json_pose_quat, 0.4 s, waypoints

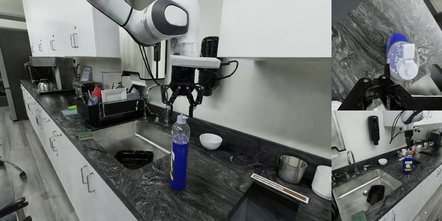R 633 -139 271, -9 -9 -99, -80 59 2, 63. Camera 231 -472 437, 68 68 -28, 72 -70 3
{"arm": {"position": [0.633, -0.139, 0.271], "rotation": [0.063, 0.451, -0.890, 0.020], "gripper": 0.063}}

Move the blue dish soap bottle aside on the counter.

{"arm": {"position": [0.632, -0.138, 0.260], "rotation": [0.055, 0.453, -0.889, 0.025]}}
